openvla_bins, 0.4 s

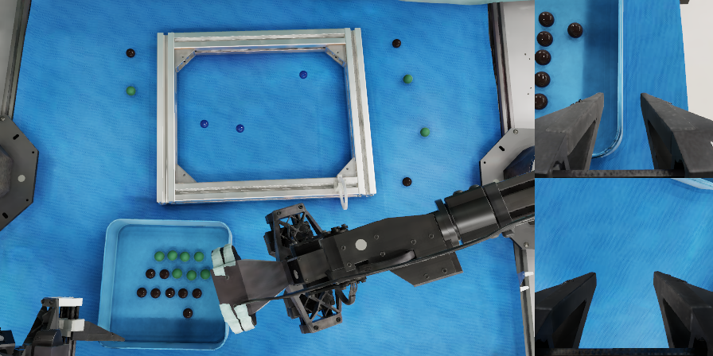R 24 130 655, -25 27 93, -30 -93 19, 40. L -219 246 671, 71 16 68, -1 98 -21, 25. Camera 791, 3 -21 -98

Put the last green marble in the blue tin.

146 132 127 128 127 123 161 113 124 111 128 128 128 103
